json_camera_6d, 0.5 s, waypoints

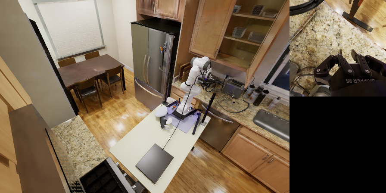R 909 -114 2059, 8 84 54, -97 -6 24, 37. Camera 1382, 0 -76 -65
{"arm": {"position": [0.909, -0.114, 2.059], "rotation": [-0.238, 0.546, -0.803, -0.968, -0.064, 0.243], "gripper": 0.037}}

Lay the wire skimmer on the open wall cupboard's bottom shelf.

{"arm": {"position": [1.104, -0.066, 2.032], "rotation": [-0.735, 0.403, -0.546, -0.671, -0.314, 0.672], "gripper": 0.038}}
